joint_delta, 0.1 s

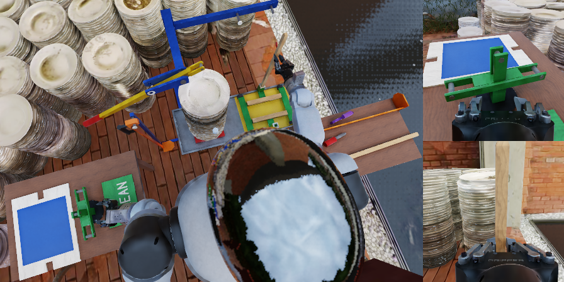R joints -56 70 39 64 17 3 -15, 621 -448 436, 96 -3 -28, -3 -100 0, 18. L joints 118 -74 -38 -134 -51 -8 -74, 117 503 525, 21 79 -58, 97 -26 0, 58. Camera 50 58 1474, 22 -6 -97, -28 -96 0

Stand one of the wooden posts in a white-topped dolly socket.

R500500500500500500500524 L500500500500500500500501
